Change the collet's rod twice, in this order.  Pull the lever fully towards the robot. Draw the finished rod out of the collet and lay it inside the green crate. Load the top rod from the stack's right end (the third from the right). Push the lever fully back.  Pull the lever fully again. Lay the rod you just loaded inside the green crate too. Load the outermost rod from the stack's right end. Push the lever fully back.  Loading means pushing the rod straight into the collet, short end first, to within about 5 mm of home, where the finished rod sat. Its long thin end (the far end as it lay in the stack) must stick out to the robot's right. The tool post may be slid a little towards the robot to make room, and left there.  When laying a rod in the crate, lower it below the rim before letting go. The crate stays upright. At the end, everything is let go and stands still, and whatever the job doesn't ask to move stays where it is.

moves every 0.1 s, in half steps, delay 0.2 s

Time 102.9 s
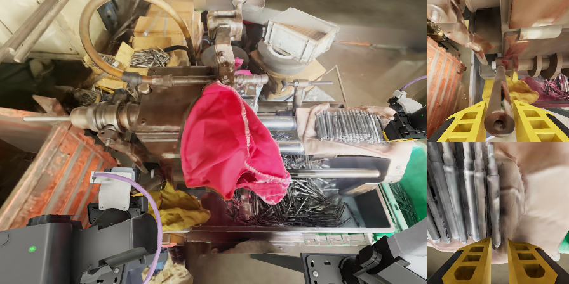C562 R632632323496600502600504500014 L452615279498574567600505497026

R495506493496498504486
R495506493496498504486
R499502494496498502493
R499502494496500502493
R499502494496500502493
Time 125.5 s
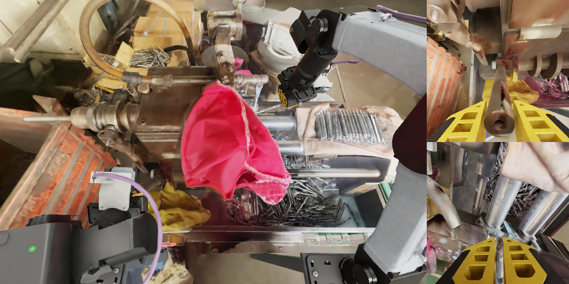C562 R550616347492599508533510406004 L452615279498574567600505497026

R470516495495498509497
R475510493497498510497
R479506494497498510497
R482502496499500510497
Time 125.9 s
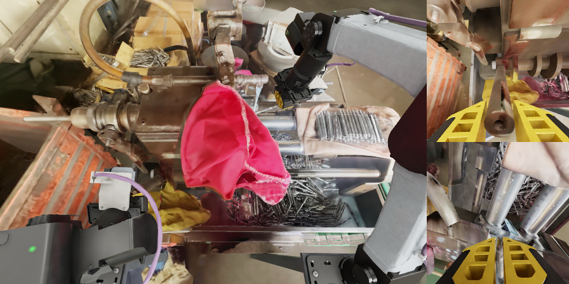C562 R548618347491599507533510406004 L452615279498574567600505497026

R484502496499500508497
R485502494497500508497
R485500494497498508497
R485500494497498508497
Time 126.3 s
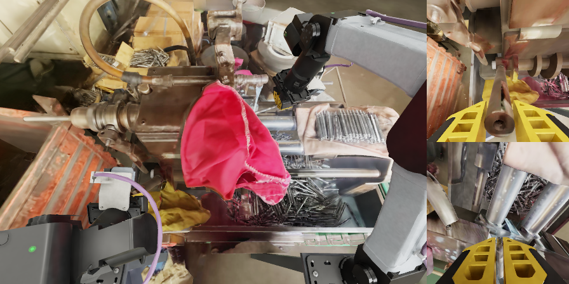C562 R547618347490599507533510406004 L452615279498574567600505497026

R485500494497498508497
R485500494497498508497
R485500494497498508497
R485500494497498508497
R487500494497498506497
R491500495
R496500498
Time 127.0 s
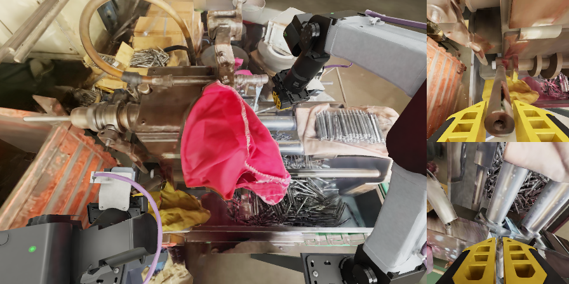C562 R546618347488599506533510406004 L452615279498574567600505497026

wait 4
R492494495500498502497
R485490490500496504497
R481488490500494504497
R483488490500494504497
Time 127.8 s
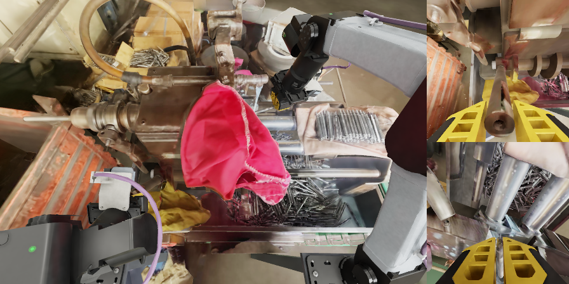C562 R545618347487599506534510406004 L452615279498574567600505497026

R483488490500494502497
R485488490
R483488490500494500497
R489492491
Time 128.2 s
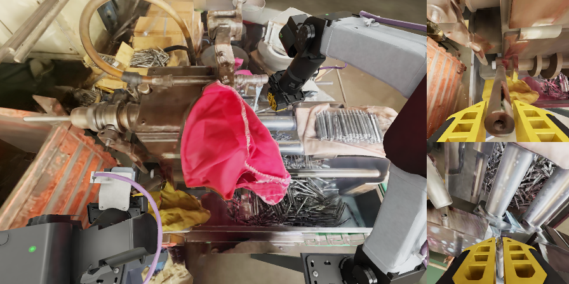C562 R542618346485599505535510407004 L452615279498574567600505497026

R491496493
R491496493
R491496493
R491496493
R491496493
R491496493
R491496493
R491496493
R491496493
R491496493
R491496493
R493496493
R500496496
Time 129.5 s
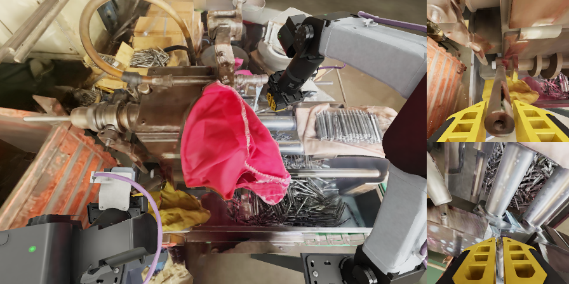C562 R541618345486599505537510408004 L452615279498574567600505497026

R500496496
R500496496
R500496496
R500496496
R500496496
R500496496
R500496496
R500496496
R500494496
R500494498
R500494498
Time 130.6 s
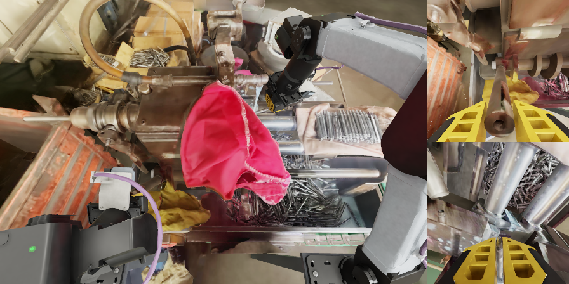C562 R541619345486599505537509408003 L452615279498574567600505497026

R500494498
R494492497502494502498
R490490497501488506498
R490490497502486504498
R491490495502486504498
R491490495500488502499
R492492497502492498500
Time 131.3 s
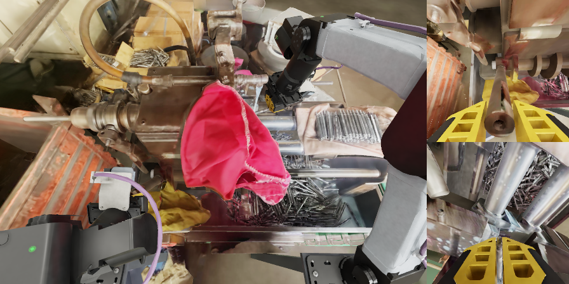C562 R540619345485599504540510409000 L452615279498574567600505497026

R506492503503500492500
R513494508505506491500
R500500500500500500500
R500500500
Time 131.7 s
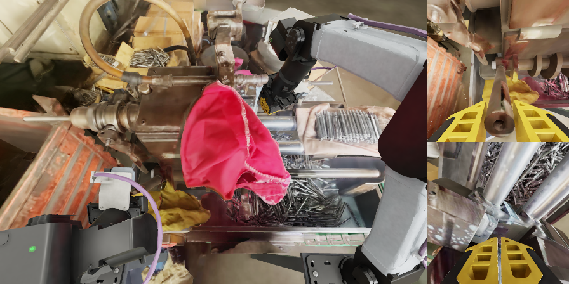C562 R536619342483599502546510411000 L452615279498574567600505497026

R504498502
R511498507
R515498510502504496500
R519498510503504494500
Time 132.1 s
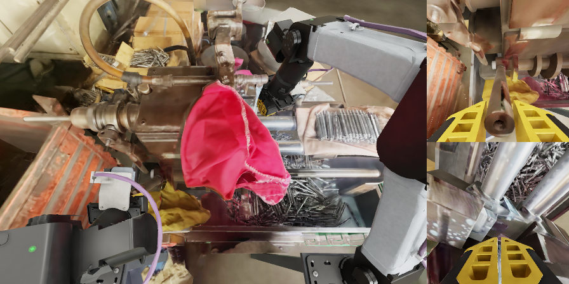C562 R534619341481598500547509412000 L452615279498574567600505497026

R519498510503504494500
R519498510503504494500
R526490503502518500540
R533482496499532506540
R543472497501544510535
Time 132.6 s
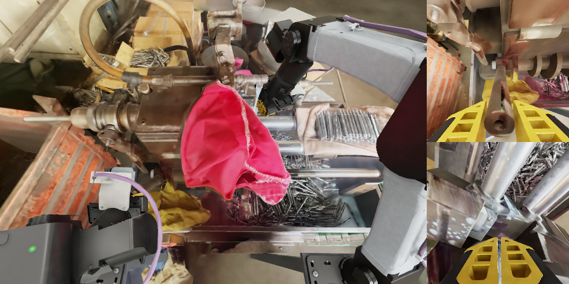C562 R534619341481598500547509412015 L452615279498574567600505497026

R545454511505552513511
R555444528508558515506
R561446535506558515500
R563452533504558515500
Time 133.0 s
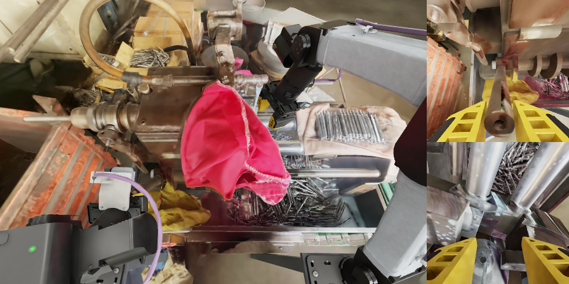C562 R538616336475597498531506405050 L452615279498574567600505497026

R563454531502558514500
R547464525503544510500
R534472522506530505500
R522482519506520501500
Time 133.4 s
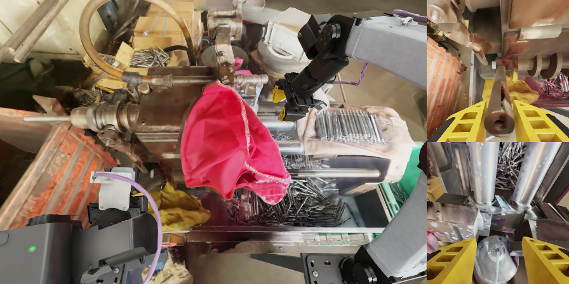C562 R544612338469595503510506401050 L452615279498574567600505497026

R520486518506516499500
R520484520508514499500
R520484520508514499500
R522484521508512499500
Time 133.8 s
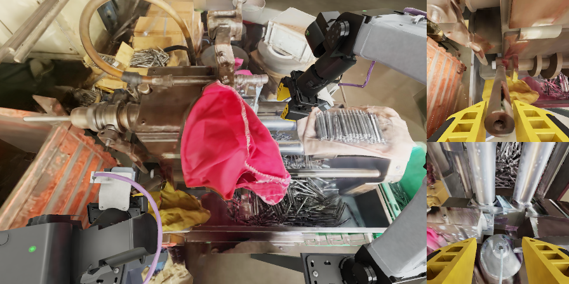C562 R546611339467594503504505400050 L452615279498574567600505497026

R522484521510512497500
R522484523510512497500
R520484520510512497500
R522482523510512497500
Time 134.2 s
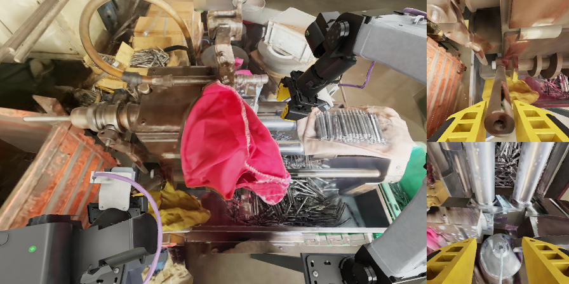C562 R546611338466594503504505400050 L452615279498574567600505497026

R522482523510512497500
R521482525510512497500
R537468514515498490540
R552452504520484482540
R565438493525472477520
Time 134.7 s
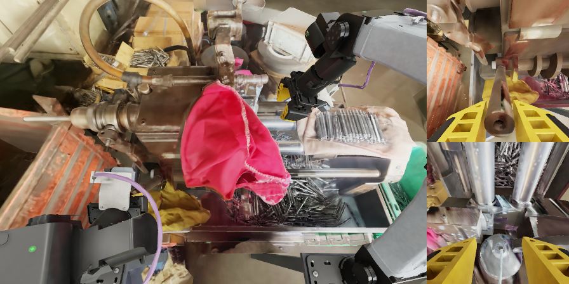C562 R546611338466594503504505400070 L452615279498574567600505497026

R576430484527466471500
R585432481526464465500
R589438478526462463500
R589444478525460460500
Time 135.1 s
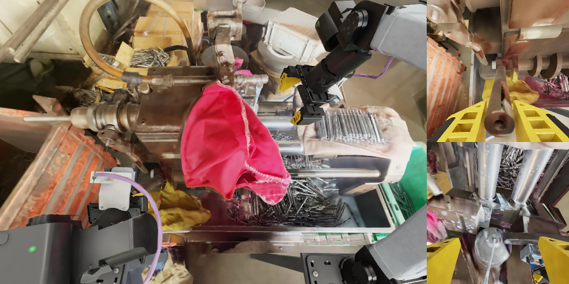C562 R549602335470595508522516404090 L452615279498574567600505497026

R589444476525460460500
R589446474523460458500
R589446474523460458500
R589448474523460458500
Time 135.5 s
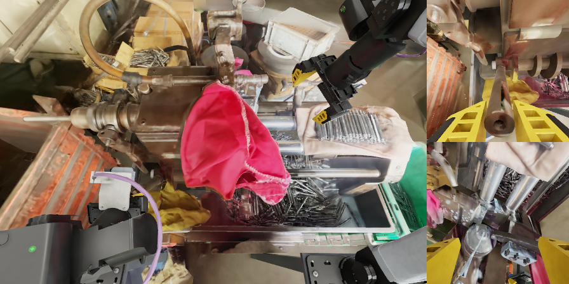C562 R555594331477596513543522412090 L452615279498574567600505497026

R591448474523460458500
R591448474521460458500
R589446474523460458500
R587446476523460458500
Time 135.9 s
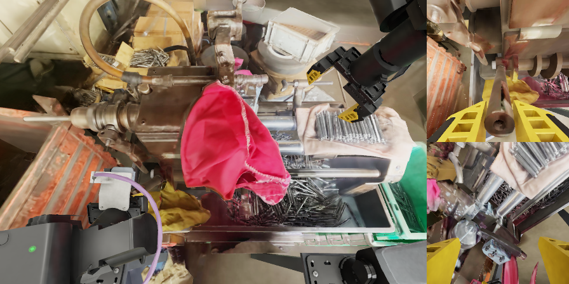C562 R564585325486597521566525429090 L452615279498574567600505497026

R587444476523460458500
R585442475523460458500
R585442475523460458500
R585440475525460458500
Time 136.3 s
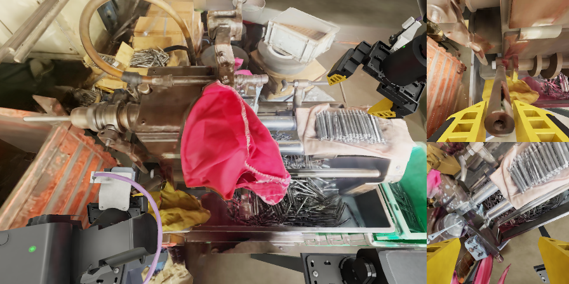C562 R571578319492596528583522449090 L452615279498574567600505497026

R583438475525458458500
R581438477525458456500
R579438477525458458500
R577436478525458458500
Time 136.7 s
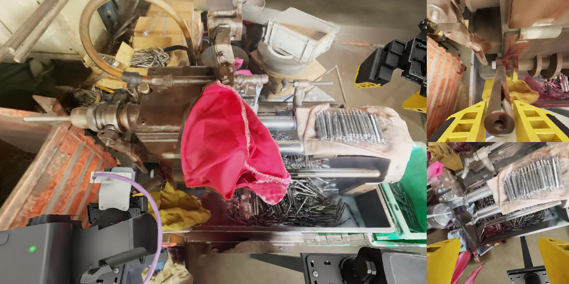C562 R580571314496593537595515471090 L452615279498574567600505497026

R575430478527458461500
R555440490523470470500
R536452502519482478500
R521464508516492486500
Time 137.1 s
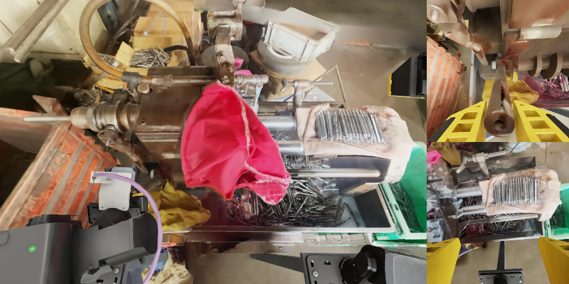C562 R589565309501590543600503492090 L452615279498574567600505497026

R521470510513498489500
R521470510513502491500
R523470511513504491500
R523470511513506491500
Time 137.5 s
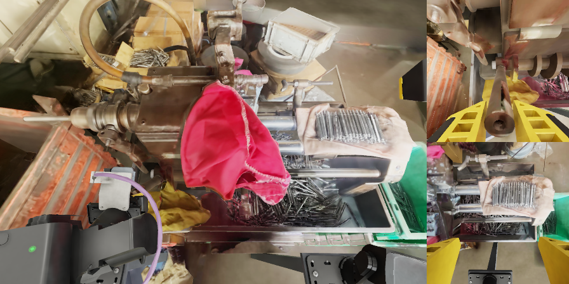C562 R589565308500590544600500498090 L452615279498574567600505497026

R523470511513508491500
R521470512513508491500
R523470511513508491500
R525470511513508493500
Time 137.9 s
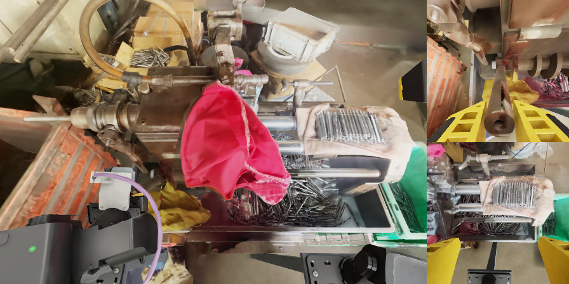C562 R589565308500590544600500499090 L452615279498574567600505497026

R525470511513508493500
R523470511513508491500
R523468513513508491500
R523468513513508491500
R521498506513510491500
R516528500511510493500
R514542500511508493500
R515544508513508491500
R516544518517508490500
R516540520517510490500
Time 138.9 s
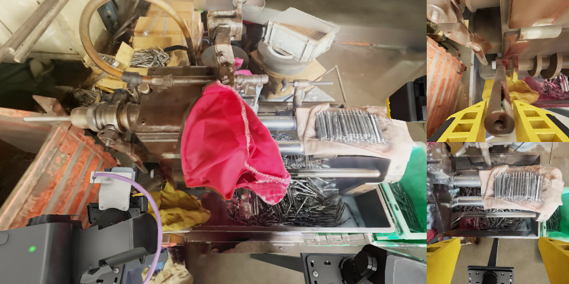C562 R587573303499592540600502500090 L452615279498574567600505497026

R518542520517510490500
R520544522519512490500
R522540523519514490500
R520544522517514490500
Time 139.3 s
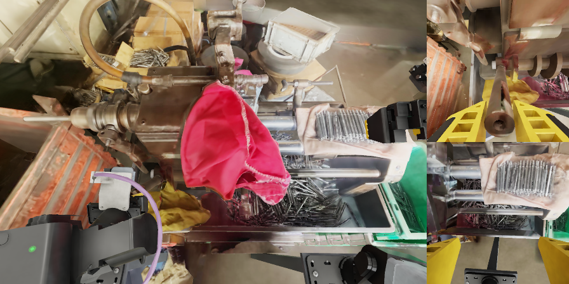C562 R585585300497592538600502502090 L452615279498574567600505497026

R519546524519514488500
R521542525517514488500
R522544523517514488500
R523546527517514488500
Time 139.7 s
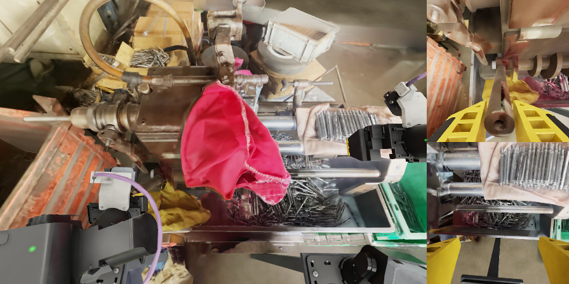C562 R582599297496593536600504503090 L452615279498574567600505497026

R523542525517514488500
R523546525517516488500
R523546527518516486500
R525542527518516486500
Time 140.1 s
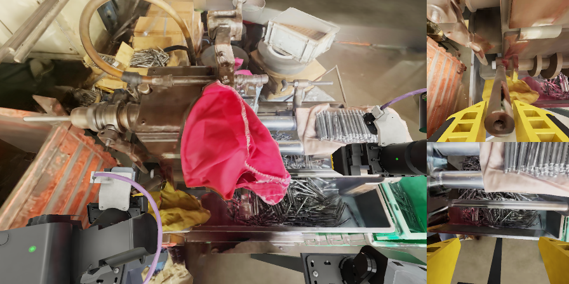C562 R580611294494594535600505503090 L452615279498574567600505497026

R525546527518516486500
R525550529519516488500
R525546529517516488500
R525548531517516488500
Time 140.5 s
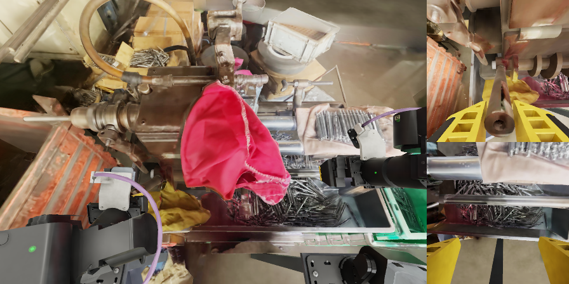C562 R578623291495594533600505503090 L452615279498574567600505497026

R524546535518514486500
R523550531515514488500
R526526535515516488500
R528516539517516488500
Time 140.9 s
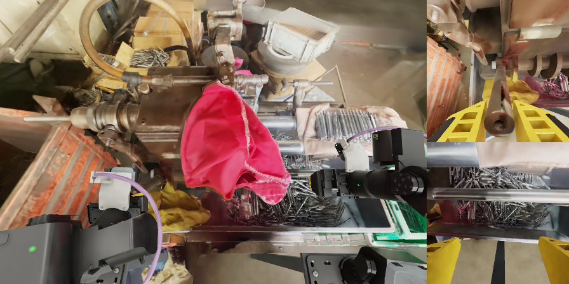C562 R576634289494595532600505504090 L452615279498574567600505497026

R530512542517516488500
R527520531515516488500
R527518529513516487500
R527512531513514487500
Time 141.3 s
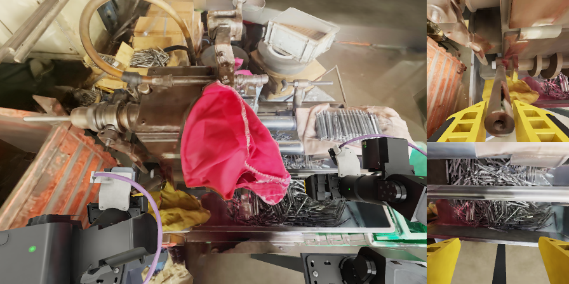C562 R576639289494594533600505503090 L452615279498574567600505497026

R530506536513514487500
R528506533513514487500
R529506531513514487500
R527508527513516489500
